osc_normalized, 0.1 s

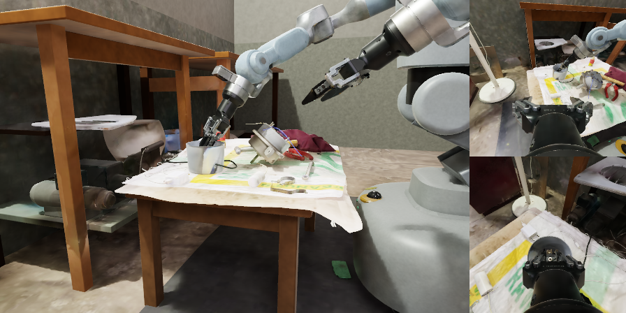R 608 162 54, 41 39 -83, 70 -72 1, 26. L 291 324 204, 77 -23 -59, -27 -96 3, 104. Camera 237 983 230, 31 -93 -20, -95 -31 -1

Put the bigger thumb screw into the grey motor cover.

[-0.033, -0.085, 0.112, -0.005, -0.005, 0.000, 0.50, 0.000, 0.000, 0.000, 0.000, 0.000, 0.000, -1.00]
